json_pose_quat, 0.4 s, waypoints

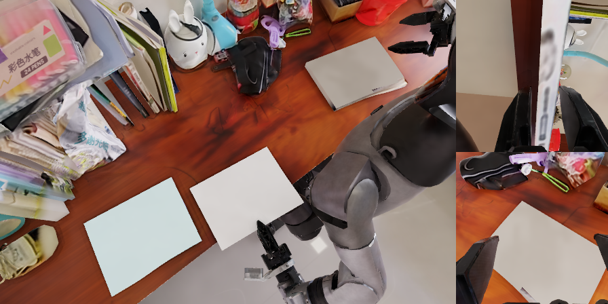R 170 -269 183, 72 34 -61, 41 -91 -2, 81. L 21 232 5, 98 -16 -8, 8 0 100, 22. Camera 34 315 701, 25 -18 -95, -59 -81 0
{"right": {"position": [0.170, -0.269, 0.183], "rotation": [0.103, -0.878, -0.180, -0.432], "gripper": 0.081}, "left": {"position": [0.021, 0.232, 0.005], "rotation": [0.518, 0.557, 0.481, 0.436], "gripper": 0.022}}

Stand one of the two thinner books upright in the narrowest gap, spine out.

{"left": {"position": [0.020, 0.232, 0.007], "rotation": [0.513, 0.556, 0.484, 0.440], "gripper": 0.000}}
